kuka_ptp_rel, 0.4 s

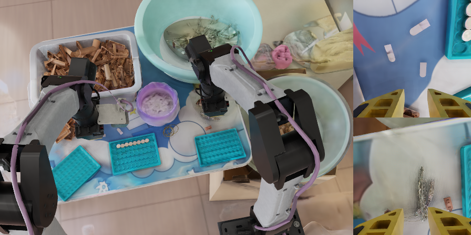R joints 12 109 77 -59 9 106, 342 -183 58, 3 -15 -99, -100 7 -4, 23. L joints -14 109 75 -55 0 77, 339 151 48, 3 -1 -100, -100 0 -3, 23. Camera -1 -12 857, 38 -7 -92, -18 -98 0

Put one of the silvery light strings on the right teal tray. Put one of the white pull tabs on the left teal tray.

R: PTP_REL {A1 -0.09, A2 0.24, A3 0.25, A4 -0.15, A5 -0.11, A6 -0.23}
R: GRIP(23.1)
L: PTP_REL {A1 0.03, A2 -0.01, A3 -0.20, A4 0.24, A5 0.02, A6 0.14}
L: GRIP(22.3)
